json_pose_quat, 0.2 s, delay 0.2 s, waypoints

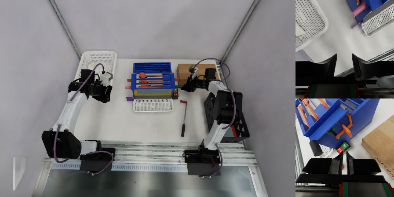R 431 -216 99, 40 81 -43, 79 -54 -29, 9. L 293 270 180, 49 -28 -83, -49 -87 1, 51. Camera -171 2 960, 51 2 -86, 3 -100 0
{"right": {"position": [0.431, -0.216, 0.099], "rotation": [0.353, -0.782, -0.324, -0.399], "gripper": 0.009}, "left": {"position": [0.293, 0.270, 0.180], "rotation": [0.081, 0.925, -0.238, 0.283], "gripper": 0.051}}

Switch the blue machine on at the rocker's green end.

{"right": {"position": [0.435, -0.196, 0.106], "rotation": [0.373, -0.769, -0.301, -0.423], "gripper": 0.000}, "left": {"rotation": [0.080, 0.924, -0.240, 0.285]}}
